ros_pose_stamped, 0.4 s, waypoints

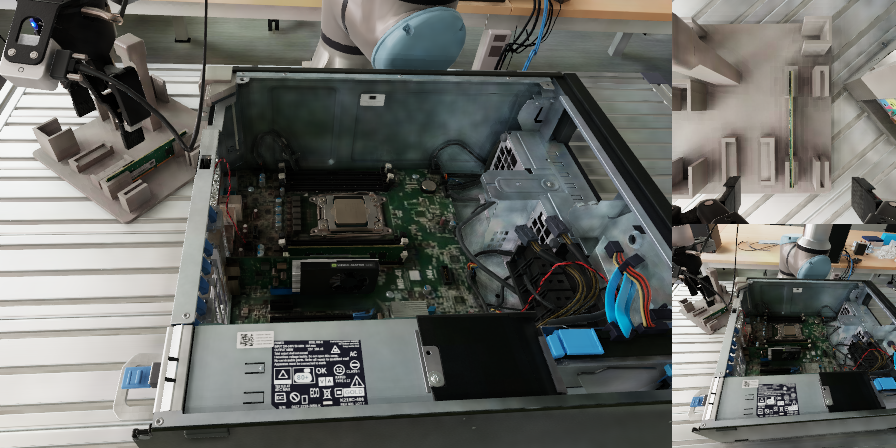R 247 -326 102, 0 0 -100, 66 75 0, 88. Camera 741 -111 486, -66 10 -75, 7 100 7
pose: {position: {x: 0.2467, y: -0.3265, z: 0.1016}, orientation: {x: -0.351, y: -0.936, z: 0.001, w: 0.002}}
gripper: {position: 0.0876}

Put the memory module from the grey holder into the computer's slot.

pose: {position: {x: 0.2159, y: -0.3005, z: 0.0430}, orientation: {x: -0.350, y: -0.937, z: 0.001, w: 0.002}}
